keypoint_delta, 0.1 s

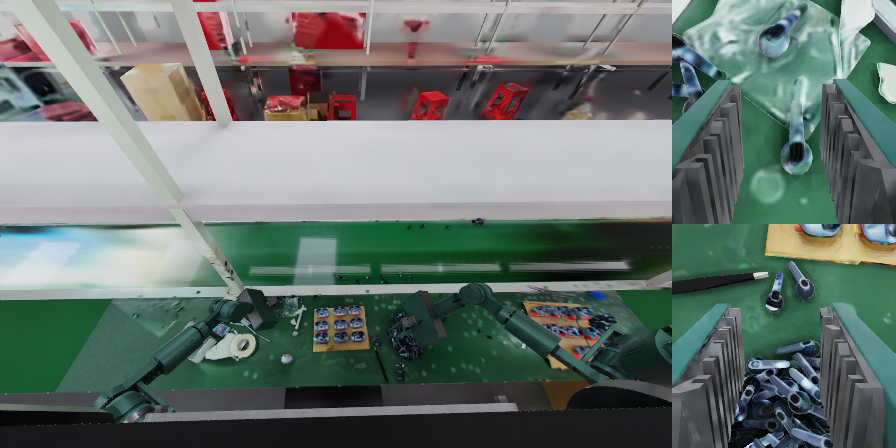R 229 866 234, -49 87 -8, -17 0 99, 25. L -230 946 337, 40 87 29, 60 -1 -80, 25. Base. Camera 1007, 1 76 64, 100 -1 0

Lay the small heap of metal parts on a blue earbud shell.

R500500500501500496499500505 L500505497496500502503500495 B500500500
